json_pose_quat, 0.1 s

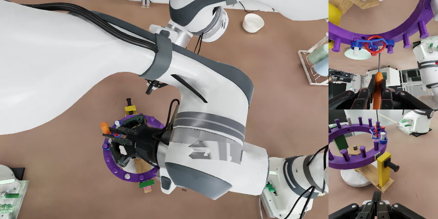R 302 -7 154, -61 43 -66, 57 82 1, 3. L 116 98 257, 32 79 -52, -92 39 4, 16. Camera -3 7 706, 38 -11 -92, -4 -99 10
{"right": {"position": [0.302, -0.007, 0.154], "rotation": [0.391, -0.270, -0.871, -0.127], "gripper": 0.003}, "left": {"position": [0.116, 0.098, 0.257], "rotation": [0.400, -0.471, 0.733, 0.285], "gripper": 0.016}}

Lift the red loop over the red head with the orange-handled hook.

{"right": {"rotation": [0.391, -0.269, -0.871, -0.126], "gripper": 0.002}, "left": {"position": [0.126, 0.090, 0.255], "rotation": [0.415, -0.483, 0.718, 0.279], "gripper": 0.000}}
